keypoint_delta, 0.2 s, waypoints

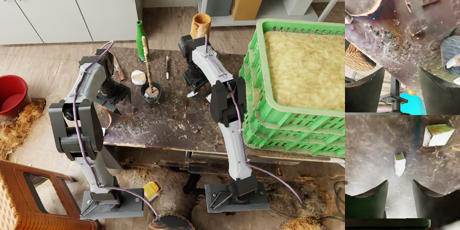R 94 787 570, 24 96 13, 53 -1 -85, 44. L -200 744 440, 2 100 6, 53 -6 85, 62. Camera 850, 0 88 48, 100 0 0

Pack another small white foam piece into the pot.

R500500500498500504503500496 L465500450526492507466500556
